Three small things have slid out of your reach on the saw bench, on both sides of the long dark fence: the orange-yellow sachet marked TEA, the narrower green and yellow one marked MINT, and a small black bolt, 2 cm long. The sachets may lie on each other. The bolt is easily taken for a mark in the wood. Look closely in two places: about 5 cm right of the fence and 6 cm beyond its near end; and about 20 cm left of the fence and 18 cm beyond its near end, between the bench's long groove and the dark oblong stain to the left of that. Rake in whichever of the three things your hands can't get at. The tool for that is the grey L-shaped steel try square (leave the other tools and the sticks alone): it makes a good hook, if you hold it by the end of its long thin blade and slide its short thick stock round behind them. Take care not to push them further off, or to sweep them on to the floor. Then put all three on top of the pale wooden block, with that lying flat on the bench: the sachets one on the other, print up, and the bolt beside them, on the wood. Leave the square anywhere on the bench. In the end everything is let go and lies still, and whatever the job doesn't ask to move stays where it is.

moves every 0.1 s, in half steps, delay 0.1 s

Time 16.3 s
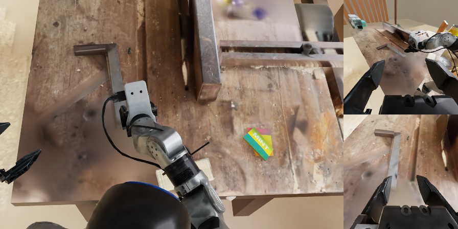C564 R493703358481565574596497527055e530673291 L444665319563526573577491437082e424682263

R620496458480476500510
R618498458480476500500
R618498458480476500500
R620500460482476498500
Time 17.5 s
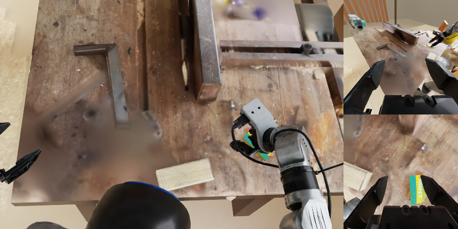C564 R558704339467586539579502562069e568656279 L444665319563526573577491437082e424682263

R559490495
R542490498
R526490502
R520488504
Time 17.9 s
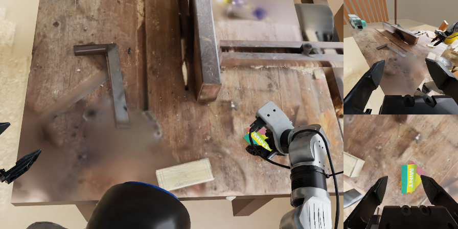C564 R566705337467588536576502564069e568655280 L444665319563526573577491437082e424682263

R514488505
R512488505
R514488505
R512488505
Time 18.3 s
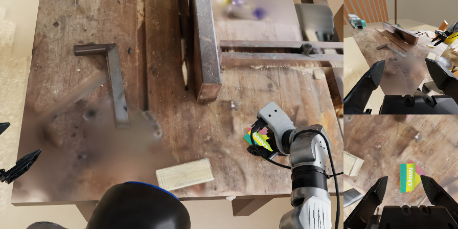C564 R567705337467588536576502565069e568655280 L444665319563526573577491437082e424682263

R510488505
R504492504
R504496502
hold
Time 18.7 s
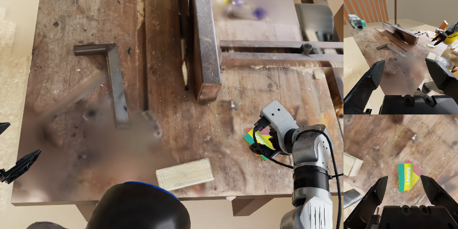C564 R568704338468587538577501563069e568655280 L444665319563526573577491437082e424682263

hold
hold
hold
R500514500
R502528500
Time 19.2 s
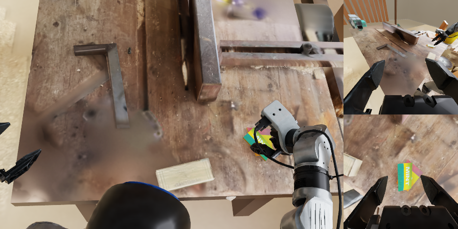C564 R568703338468587538578501563069e568655280 L444665319563526573577491437082e424682263

R502538500
R504544500498502498500
R506540499
R506536499
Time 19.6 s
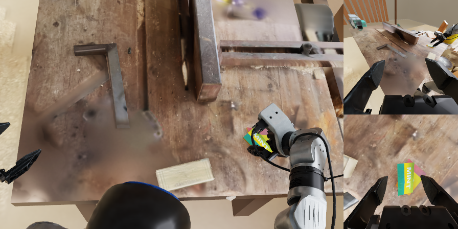C564 R568709339467586538578502563069e566658281 L444665319563526573577491437082e424682263

R504524496
R502516496
R502510496498500498460
R502508496498500500460
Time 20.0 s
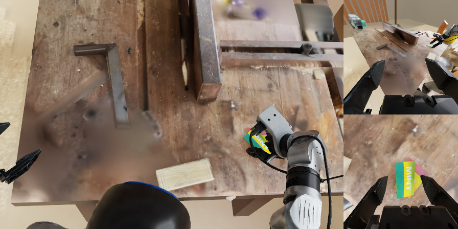C564 R568712339468586539578501563063e565659282 L444665319563526573577491437082e424682263

R502508496498500500460
R500508496498500500461
R498508496498500498462
R498506496498500498462
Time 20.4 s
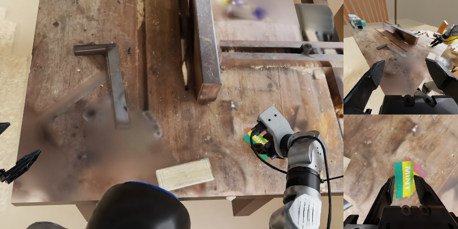C564 R569712339468586539578501562039e565659282 L444665319563526573577491437082e424682263

R498506496
R500506496
R500506496
R500506496
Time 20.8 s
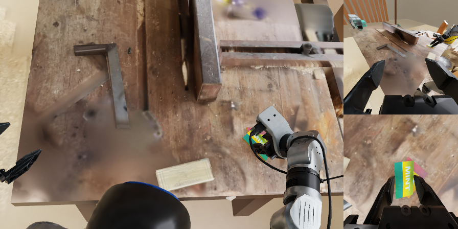C564 R569712339469586539578500563039e565659282 L444665319563526573577491437082e424682263

R498506496
R500506496
R500504496
R500504496
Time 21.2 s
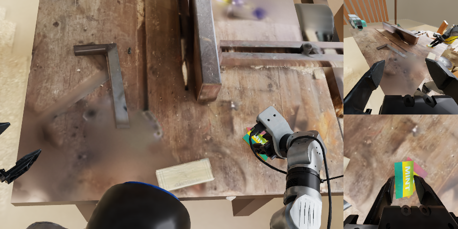C564 R569712339469586539578500563038e565659281 L444665319563526573577491437082e424682263

R496470496498498500490
R494434496500494500490
R461420485502470502490
R428418478504448502490
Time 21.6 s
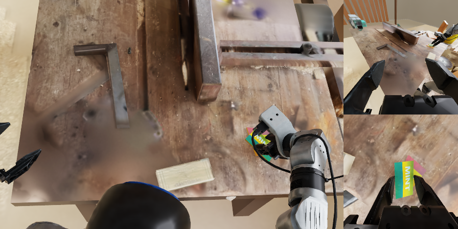C564 R569707337469588536576500565038e567657280 L444665319563526573577491437082e424682263

R401448463502430504490
R393470457502424504490
R393484455504420502490
R400488451504420500490
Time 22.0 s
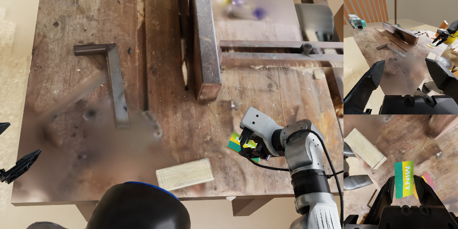C564 R554700330455587520546503589038e570653277 L444665319563526573577491437082e424682263

R402488451504422500490
R402488451504422502490
R405488458506424503490
R413488460506430503490
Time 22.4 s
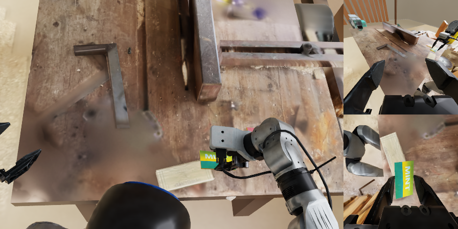C564 R537700321450587497500504600038e569653278 L444665319563526573577491437082e424682263

R442504475506452503490
R467518487506472503490
R488514499506490501490
R496502504
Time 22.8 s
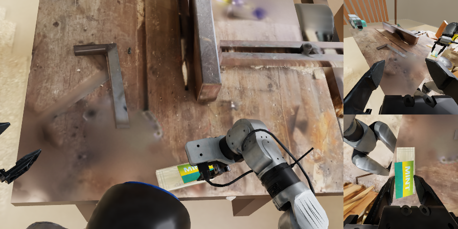C564 R528702315452586484473503596038e567655281 L444665319563526573577491437082e424682263

R497492508
R497490508
R497490508
R497490508
R497490506
R497492506
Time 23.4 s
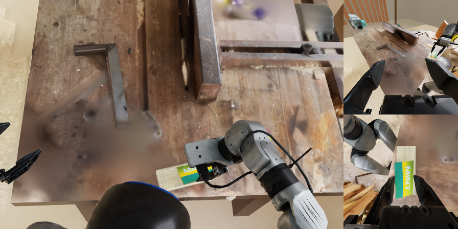C564 R528703315453587484473503596038e567656281 L444665319563526573577491437082e424682263

R498494504
R498496502
hold
hold
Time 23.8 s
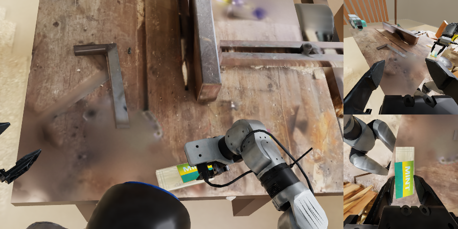C564 R528702316452587485473501596038e567656281 L444665319563526573577491437082e424682263

hold
hold
R500512500
R500526500
R502536498
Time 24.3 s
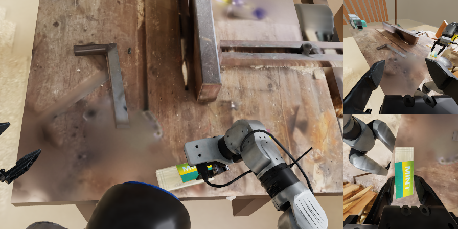C564 R528703316452586486473501596038e567656281 L444665319563526573577491437082e424682263

R502538496
R502526498
R502514498
R502508496498498500522
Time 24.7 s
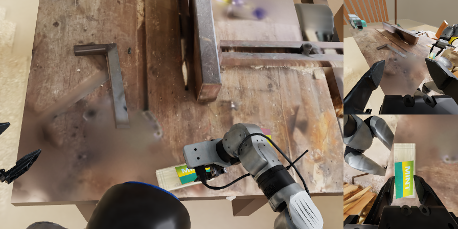C564 R528707316452586486473500596038e566658281 L444665319563526573577491437082e424682263

R501508494498498500522
R501508494496498500518
R501508494
R500506496
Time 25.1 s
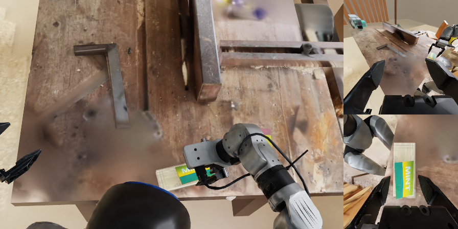C564 R528708317452586486473500596058e566658281 L444665319563526573577491437082e424682263

R500502496
hold
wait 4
R504472502500506500500
R510442505500510502500
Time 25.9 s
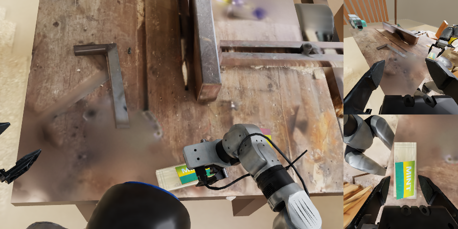C564 R528708316452586485472502596059e566658281 L444665319563526573577491437082e424682263

R527444518499534506500
R542464530499554508500
R553486537501568510521
R555496541501572510521
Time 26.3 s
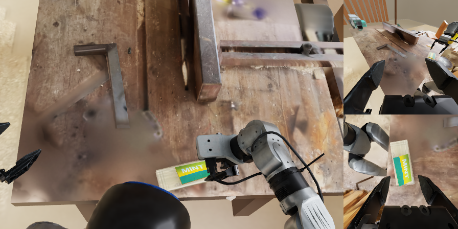C564 R534701319449586495494502600063e569655278 L444665319563526573577491437082e424682263

R557500541503574510512
R559500543505574508500
R563500543505574508500
R563498543505572508500
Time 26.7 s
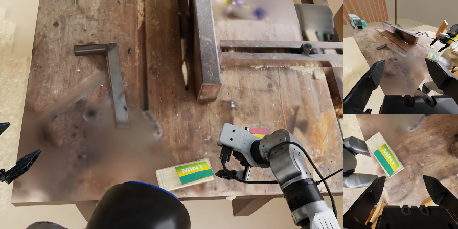C564 R544702325449584519537502593079e572655273 L444665319563526573577491437082e424682263

R565498542505574506500
R569500542505576506500
R569500540507574507500
R571500540508574505500
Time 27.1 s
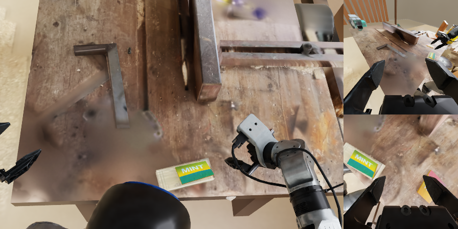C564 R554704332459581541573502568079e573656270 L444665319563526573577491437082e424682263

R567500538508572505500
R563500536508568505500
R556498529506558503500
R546498524506548501500
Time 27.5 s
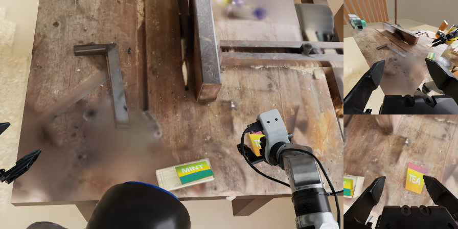C564 R564705338479579558594501533079e573659270 L444665319563526573577491437082e424682263

R535496515504534500500e492520505
R525498510504524502500e494518503
R519494508502514498500
R518492504502508496500
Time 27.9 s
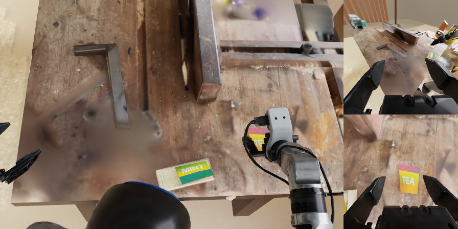C564 R568706341489578562599502515079e571663271 L444665319563526573577491437082e424682263

R510496501
R506492504
R506494503
R506494503
R504496502
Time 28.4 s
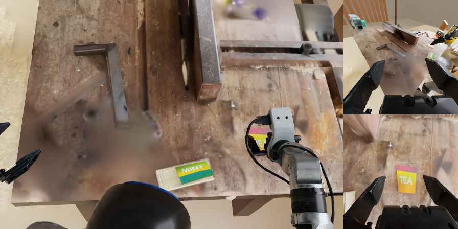C564 R570705341491578562599502513079e571663271 L444665319563526573577491437082e424682263

R502496502
hold
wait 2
R506516504
R509534509500504500500
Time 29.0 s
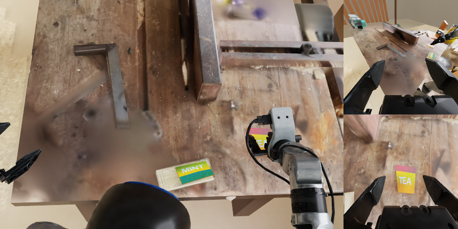C564 R570705342492578563599501512079e571663271 L444665319563526573577491437082e424682263

R509544507
R502546500
R502542496
R500536498
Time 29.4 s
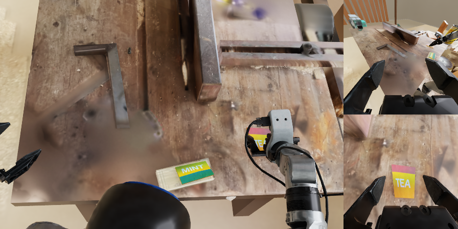C564 R571711343493577563600500510079e570665272 L444665319563526573577491437082e424682263

R498524498
R498516496
R496510496498500502460
R496510496498498502460
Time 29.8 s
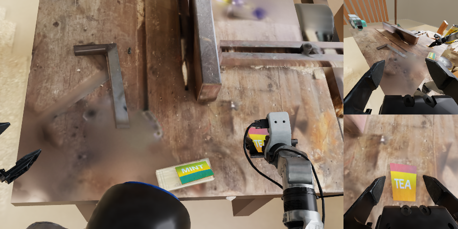C564 R572714343494577564600500510073e569667273 L444665319563526573577491437082e424682263

R496510496498498502460
R496510496498500502460
R497510494498500500460
R497508494498500500460
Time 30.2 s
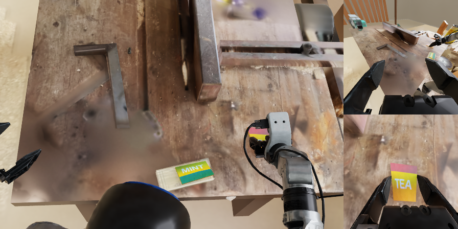C564 R572714343493577564599500510053e569667273 L444665319563526573577491437082e424682263

R496508496
R498508496
R498508496
R498506496
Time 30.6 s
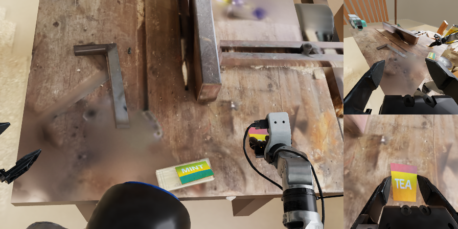C564 R572714343493576564599500510053e569667272 L444665319563526573577491437082e424682263

R498506496
R498506496
R498506496
R498506496
R498474498
R500440500500498500490
R483410492502482500490
R468384495508466501490
